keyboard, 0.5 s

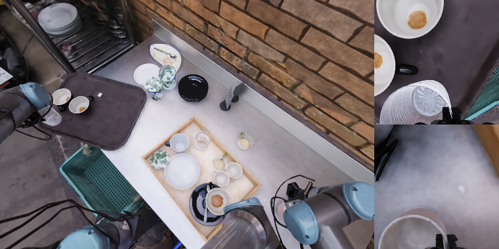R 385 709 -12, 1 100 -3, -24 4 97, 7. L -622 674 316, -3 100 9, 25 10 -96, 4. Camera 766, 0 92 40, 100 0 0

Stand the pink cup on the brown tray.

R> a5 r60 w8 q3 x7 L> x4
